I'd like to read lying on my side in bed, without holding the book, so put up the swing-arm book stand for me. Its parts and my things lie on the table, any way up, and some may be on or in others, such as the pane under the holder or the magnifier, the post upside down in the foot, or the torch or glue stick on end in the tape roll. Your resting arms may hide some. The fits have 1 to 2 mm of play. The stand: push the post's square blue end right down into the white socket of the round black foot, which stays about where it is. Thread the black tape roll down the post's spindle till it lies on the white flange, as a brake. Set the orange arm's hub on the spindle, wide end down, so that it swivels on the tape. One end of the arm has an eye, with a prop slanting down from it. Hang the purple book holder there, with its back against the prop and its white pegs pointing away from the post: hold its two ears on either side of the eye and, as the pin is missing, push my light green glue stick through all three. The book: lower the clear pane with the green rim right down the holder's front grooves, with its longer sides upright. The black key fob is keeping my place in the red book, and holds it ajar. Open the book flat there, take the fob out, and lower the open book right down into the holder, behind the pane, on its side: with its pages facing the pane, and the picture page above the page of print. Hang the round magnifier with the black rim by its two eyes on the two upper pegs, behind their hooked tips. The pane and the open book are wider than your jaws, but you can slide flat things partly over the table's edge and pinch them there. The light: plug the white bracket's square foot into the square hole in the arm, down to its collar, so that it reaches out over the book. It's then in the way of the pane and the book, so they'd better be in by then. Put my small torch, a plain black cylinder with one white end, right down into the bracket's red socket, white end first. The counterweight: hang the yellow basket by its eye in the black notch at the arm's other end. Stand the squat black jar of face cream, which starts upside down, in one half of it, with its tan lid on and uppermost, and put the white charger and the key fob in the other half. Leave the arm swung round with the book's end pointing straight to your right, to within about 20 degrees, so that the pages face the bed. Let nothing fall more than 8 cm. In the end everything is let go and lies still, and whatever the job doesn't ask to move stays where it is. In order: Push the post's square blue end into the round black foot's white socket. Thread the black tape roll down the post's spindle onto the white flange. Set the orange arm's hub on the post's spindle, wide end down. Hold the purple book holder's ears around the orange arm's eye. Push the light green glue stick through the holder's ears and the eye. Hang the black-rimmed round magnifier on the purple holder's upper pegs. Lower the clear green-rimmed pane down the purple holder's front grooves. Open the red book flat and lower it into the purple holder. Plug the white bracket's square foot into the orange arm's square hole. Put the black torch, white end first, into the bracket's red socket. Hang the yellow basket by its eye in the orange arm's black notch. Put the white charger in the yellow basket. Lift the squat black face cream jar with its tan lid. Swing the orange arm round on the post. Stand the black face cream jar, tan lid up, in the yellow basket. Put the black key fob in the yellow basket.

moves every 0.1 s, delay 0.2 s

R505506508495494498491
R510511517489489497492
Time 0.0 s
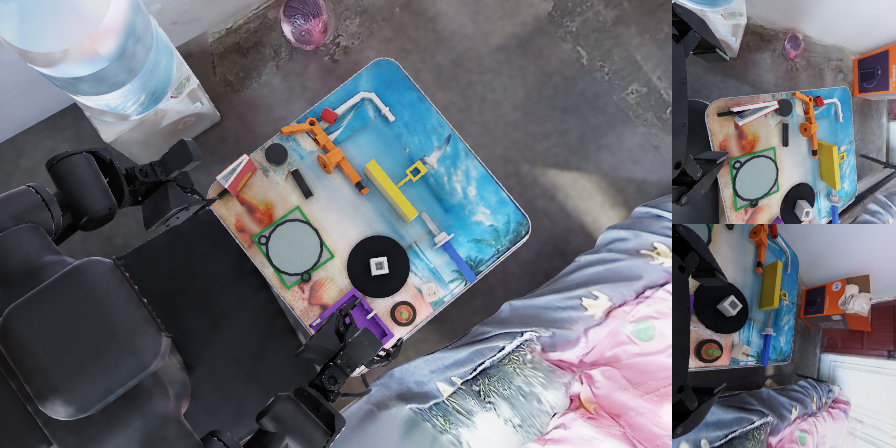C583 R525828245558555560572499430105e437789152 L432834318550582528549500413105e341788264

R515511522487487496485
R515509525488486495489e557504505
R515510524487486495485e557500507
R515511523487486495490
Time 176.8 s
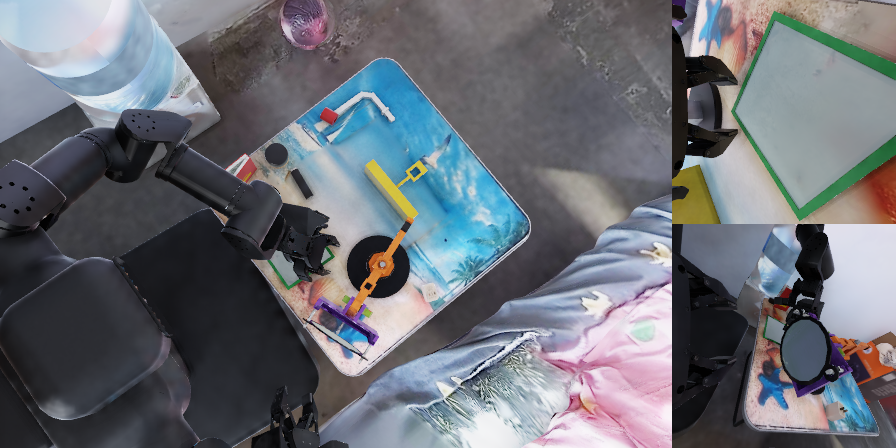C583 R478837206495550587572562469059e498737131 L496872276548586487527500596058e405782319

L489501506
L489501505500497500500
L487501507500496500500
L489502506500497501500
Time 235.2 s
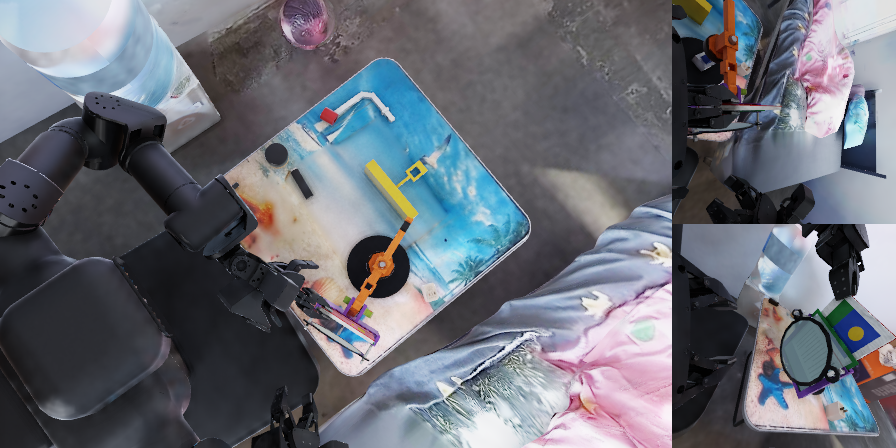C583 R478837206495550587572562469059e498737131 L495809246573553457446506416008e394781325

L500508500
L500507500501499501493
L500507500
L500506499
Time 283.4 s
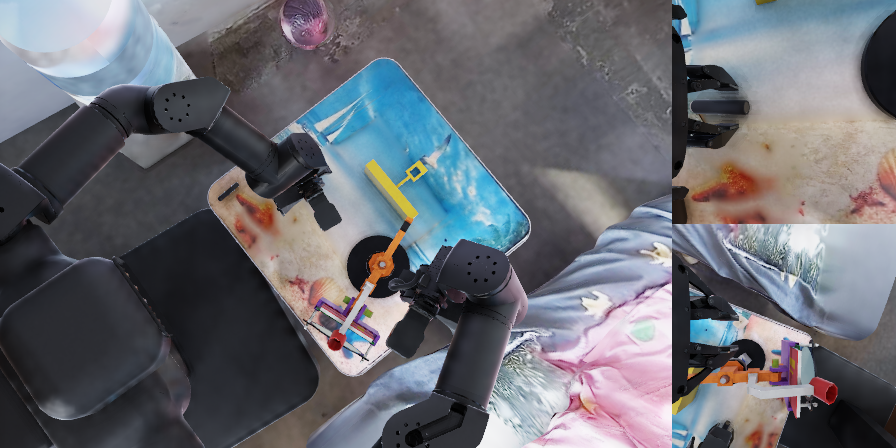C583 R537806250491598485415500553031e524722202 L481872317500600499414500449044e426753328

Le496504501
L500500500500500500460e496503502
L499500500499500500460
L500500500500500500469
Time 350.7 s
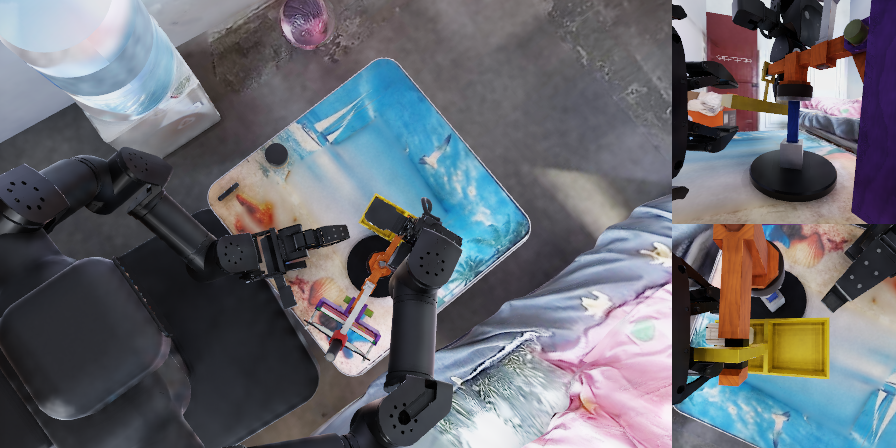C583 R542843281500600505550496586045e517754203 L507846289597501524499600500050e395793305

hold
hold
hold
hold
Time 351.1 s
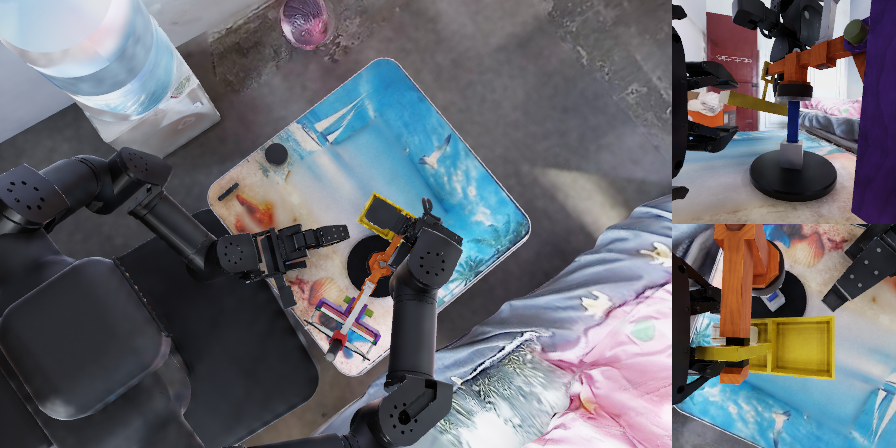C583 R543843281500600505550495586045e517754203 L507846289597501524499600500050e395793305

hold
hold
hold
hold
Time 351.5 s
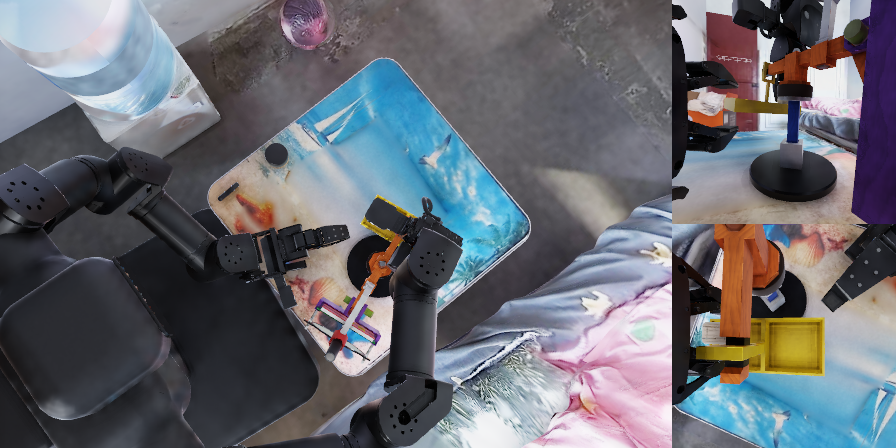C583 R543843281500600505550495586045e517754203 L507846289597501524499600500050e395793305

hold
hold
hold
hold
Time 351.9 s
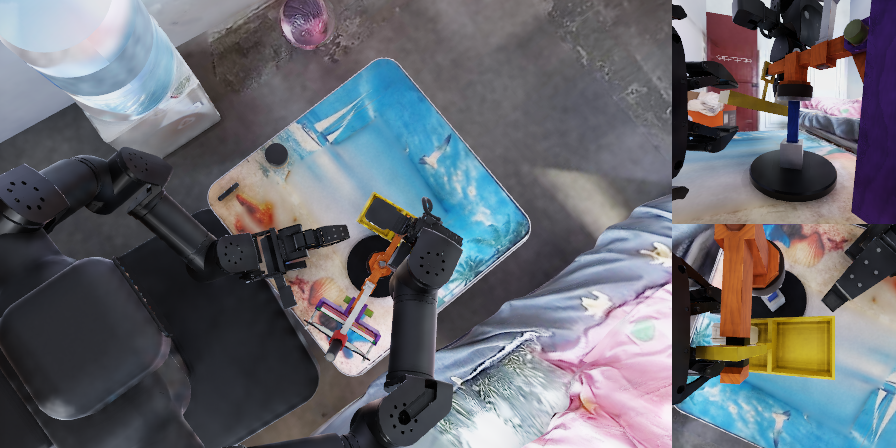C583 R543843281500600505550495586045e517754203 L507846289597501524499600500050e395793305

hold
hold
hold
hold
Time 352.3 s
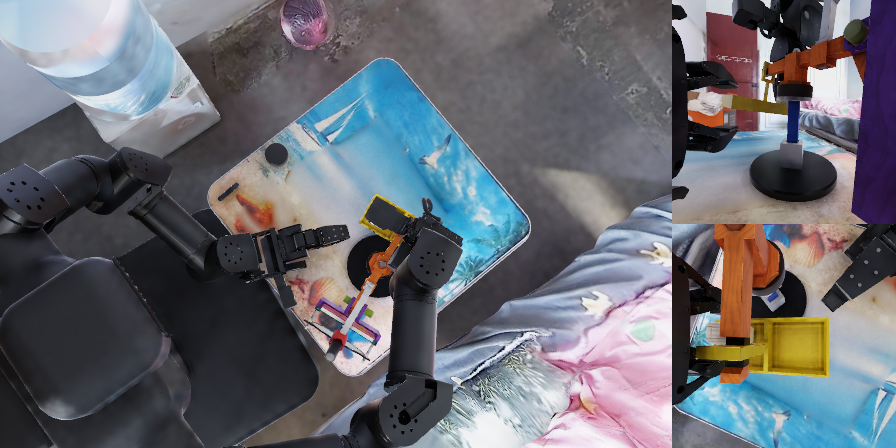C583 R543843281500600505550495586045e517754203 L507846289597501524499600500050e395793305

hold
hold
hold
hold
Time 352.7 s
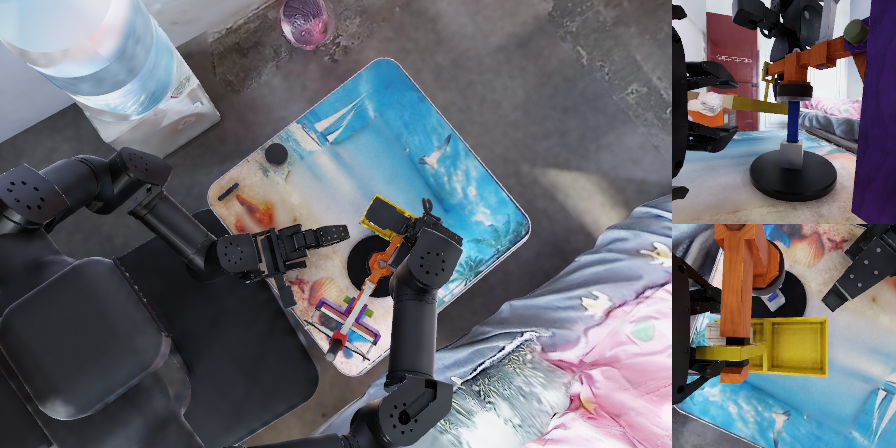C583 R543843281500600505550495586045e517754203 L507846289597501524499600500050e395793305

hold
hold
hold
hold
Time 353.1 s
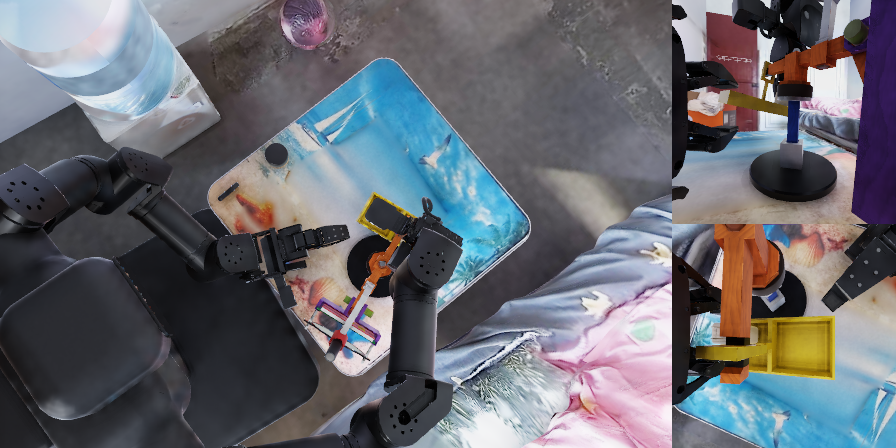C583 R543843281500600505550495586045e517753203 L507846289597501524499600500050e395792306

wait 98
R500495500 L496503504500500504506
R500491500 L493505508500500508506
R501489500 L491505509500501509500
R501490499 L492503507499501509500
R501489499 L492503507499501508505
R501487499 L492502507500501507505
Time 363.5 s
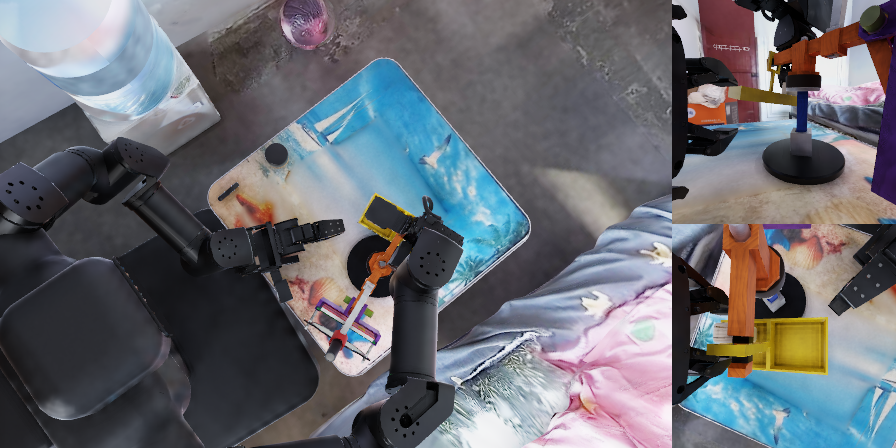C583 R543839281500600505550495586045e518752202 L503849294596515524484599499056e393790312

R501486500 L491504508500501508500
R501487499 L491504508500501508500
R501489499 L492502507500501507500
R500491499500500500481 L492502507500501507506
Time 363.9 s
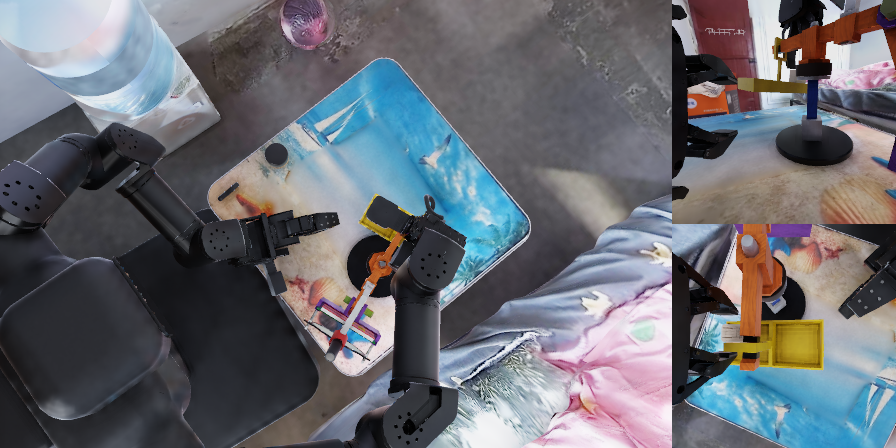C583 R543834281500600505550495586045e519750201 L499851297594525523474597499060e391787317

R500492499500500500481 L491502507500501507506
R499493498500500500486 L491503508500501507500
R500493497 L490503508500501507500
R499493498 L490503509500501507500
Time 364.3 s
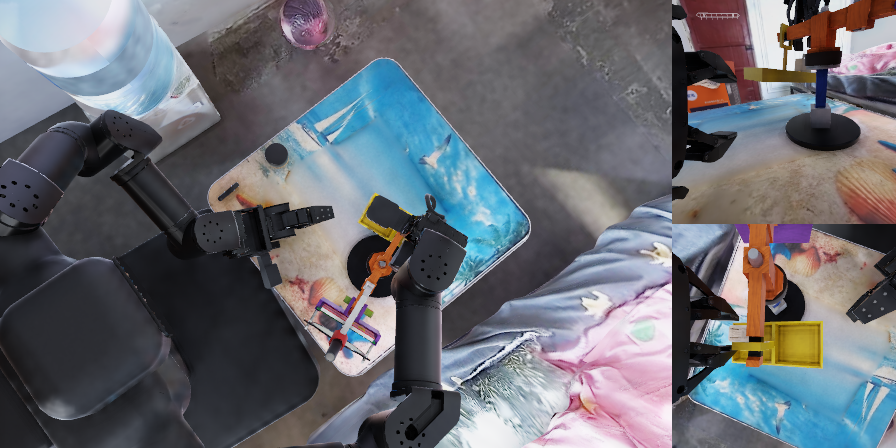C583 R543831280500600505550495586028e520749200 L495852301591535523464593500065e390784322

R500495499 L494501505500500504500
R499496499500500500481 L495501505500500504505
R499496497500501500481 L492503506500501507505
R499495497500500500488 L490503510501501508500
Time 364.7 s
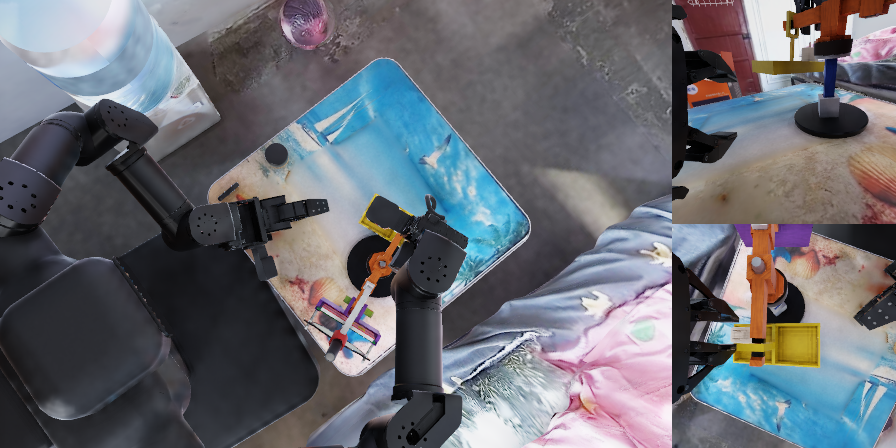C583 R542829280500600505550495586020e521748198 L492854304588542522456590500067e389781326

R499494498 L490502509501501507500
R500494498 L490503508501501507500
R500496499 L494501505501500504500
R500498499 L495500505500500504505
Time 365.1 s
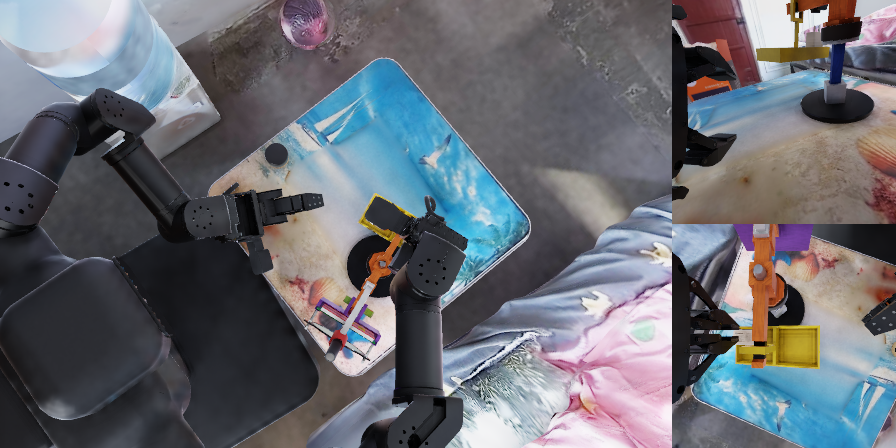C583 R542827279500600505550495587007e521747197 L488855308582552522446584501070e388777330

L491502507500501507505
L490503510501501508500
L490502509501501508500
L491502507501501507500
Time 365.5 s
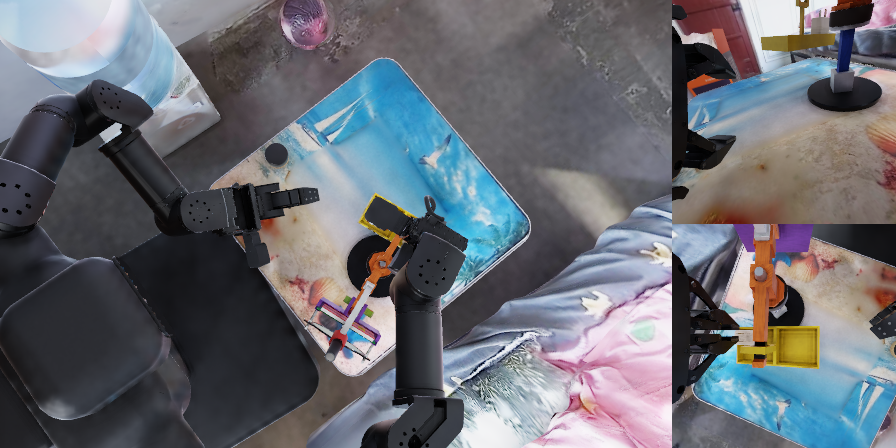C583 R542827279500600505550495587007e521747197 L484857312577560523438578502074e388773333

L492501508501501507505
L491502508501501508505
L491501510502500509500
L490502509502500509500
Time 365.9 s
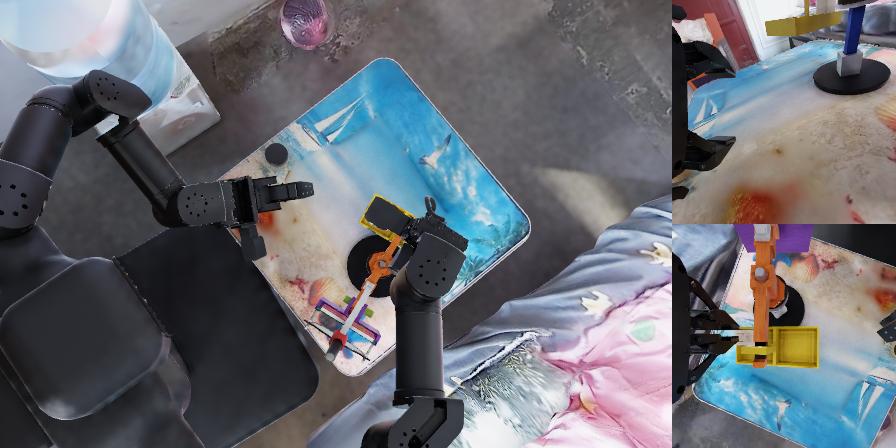C583 R542827279500600505550495586007e521747197 L480858316569569523429570504079e388770336

L494500506501501505500e497495504
L493501507501501506500e497494504
L490502509501500509500
L491501510501500510500
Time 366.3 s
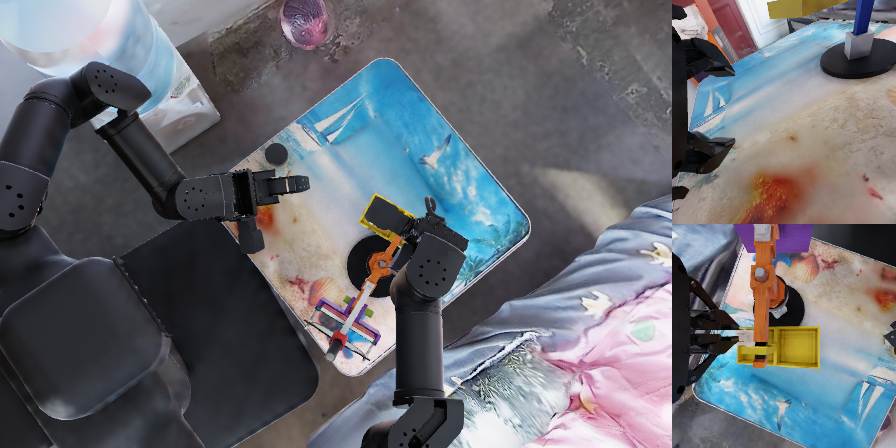C583 R542827279500600505550495586007e521747197 L477859319562574524423563505079e389767339

L492501509501501509500
L493501508502501509500
L492501508502500510500
L493500507502500509500
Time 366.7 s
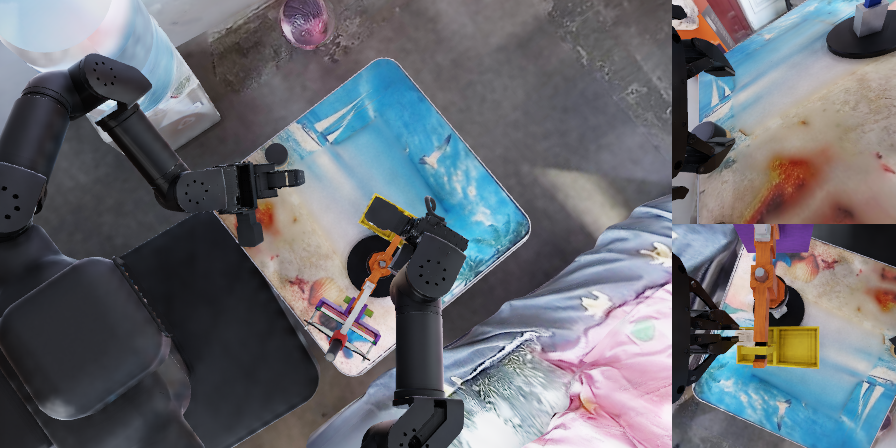C583 R542827279500600505550495586007e521747197 L473859323551582526415551507079e390763341

L494500507501501508500
L494501506501501509500
L495500507502500508500
L497500506502500507500
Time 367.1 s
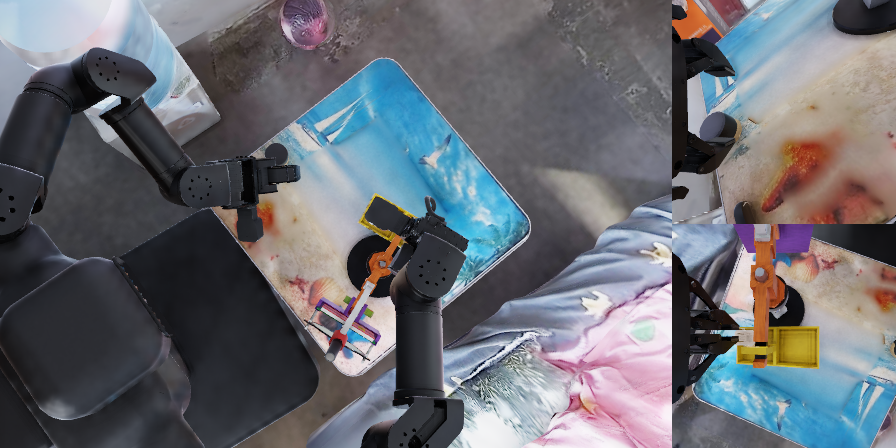C583 R542827279500600505550495586007e521747197 L470860326539588528408538508079e394759342

L496501505501500507500
L497500505501500507500
L498500503501500504500
L499500502501501504500
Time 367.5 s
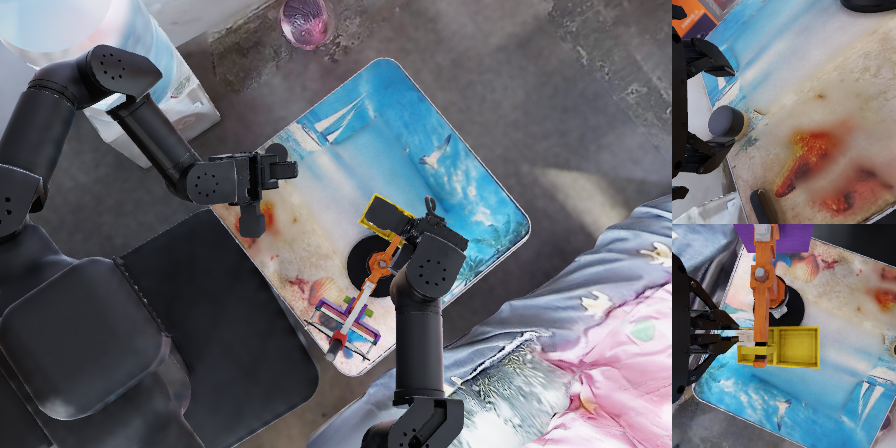C583 R542827279500600505550495586007e521747197 L468860328530591529405529508079e396757343

L497501503501501506500
L498499505502500506500
L497499505502500506500
L497500503501500506500
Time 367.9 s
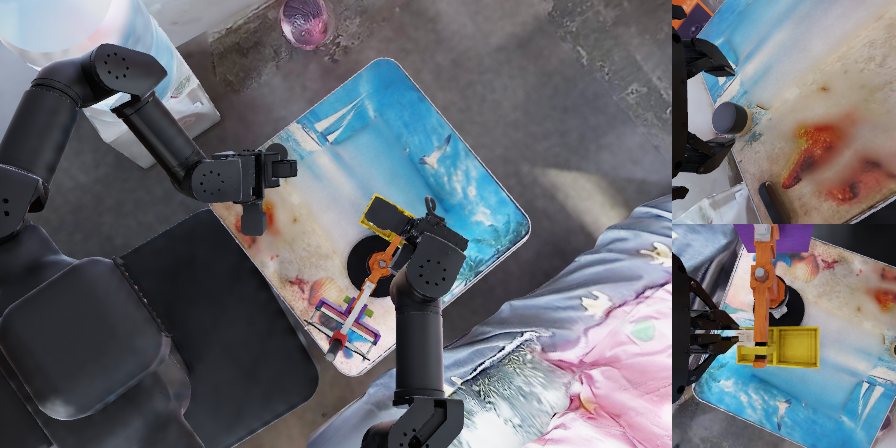C583 R542827279500600505550495586007e521747197 L467860330523592531403521509079e399755343

L498500504501500506500
L500500502501500504500
L499500503501500504500
L497500503501500507500
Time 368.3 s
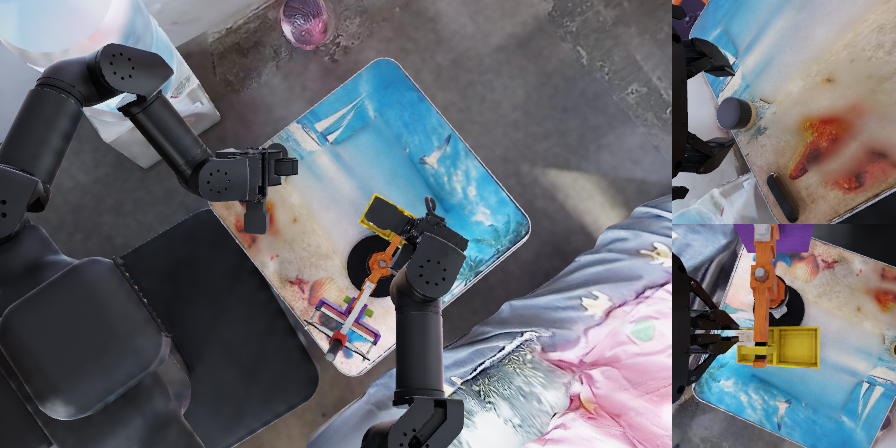C583 R542827279500600505550495586007e521747197 L466860331517593532402515509079e402754342

L498499505502500508500
L499499505502500507500
L498500505502500507500
L499500503501500504500
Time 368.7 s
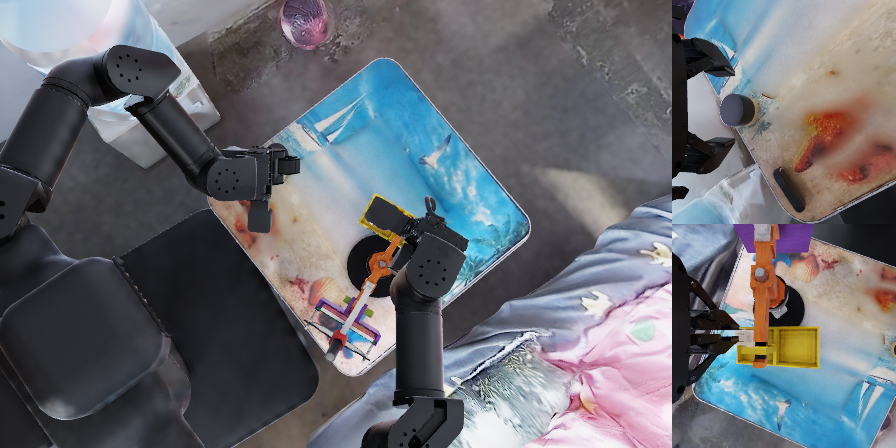C583 R542827279500600505550495586007e521747197 L465859332507594534400505509079e405753342

hold
hold
hold
L500506503
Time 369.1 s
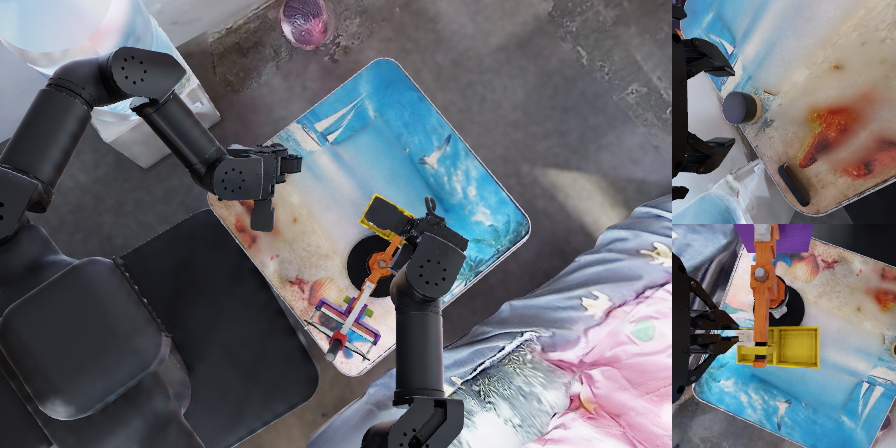C583 R542827279500600505550495586007e521747197 L465859333504594534400501509079e407752341

L500511505
L500514505
L500511503
L500509503500500501495
L500510502500500501495
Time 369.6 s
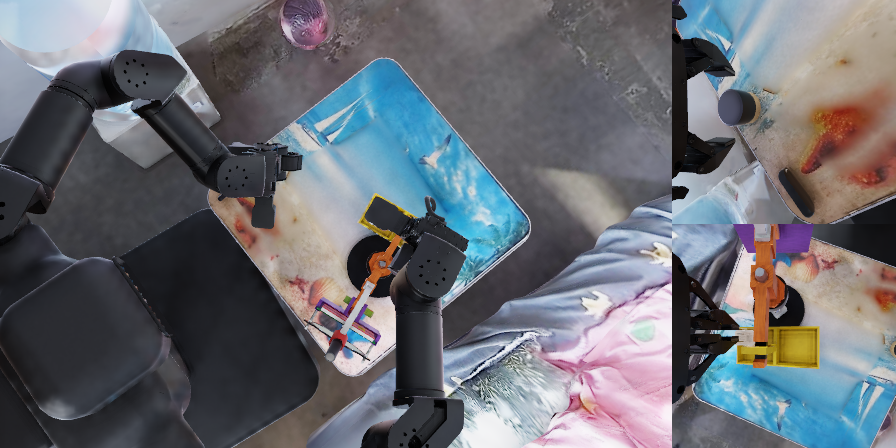C583 R542827279500600505550495586007e521747197 L465864336504594535400501509079e407754340

L501511502
L500507501
L500506500
L501508500
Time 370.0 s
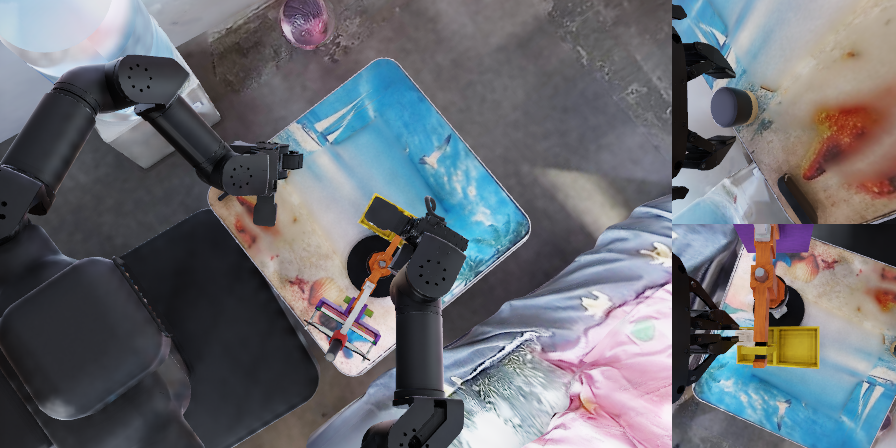C583 R542827279500600505550495586007e521747197 L465867337503594535400500509075e408756339

L500509501
L500508501
L500504500
L501502498
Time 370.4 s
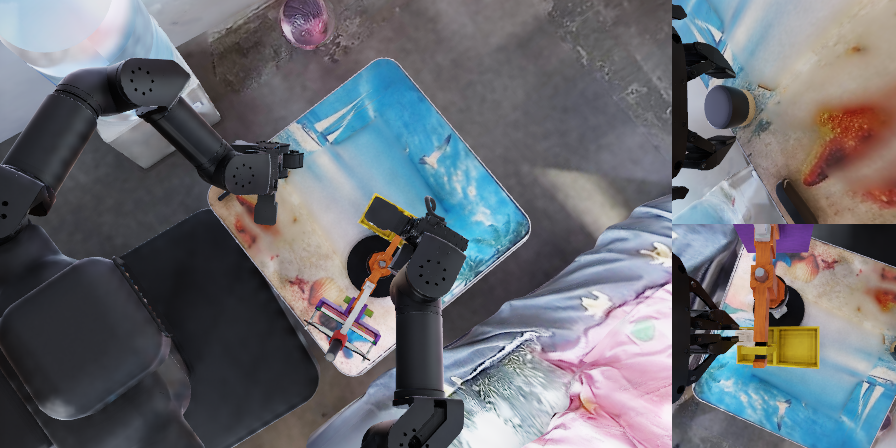C583 R542827279500600505550495586007e521747197 L465870338503594535400500509075e408757338

L501501498499500500460
L500501498499500500460
L500501498500500499460
L500501499500500499460
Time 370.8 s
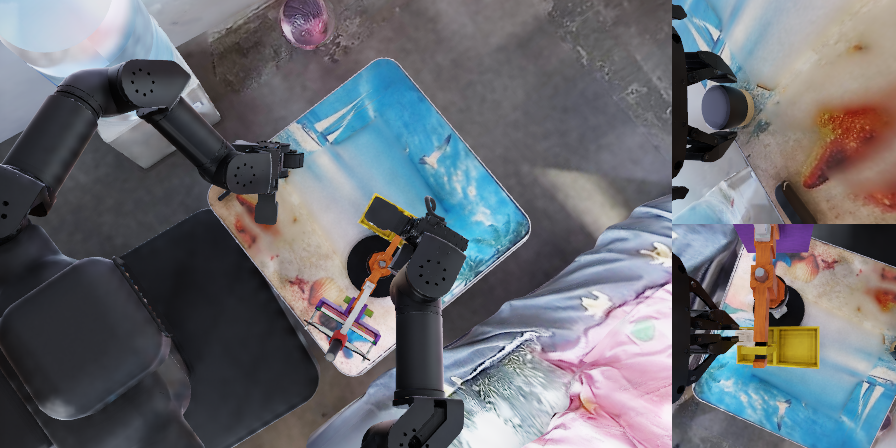C583 R542827279500600505550495586007e521747197 L465870338503594535400500509053e408757338

L500501498500500500460
L499500498500500500460
L499496498
L500492498
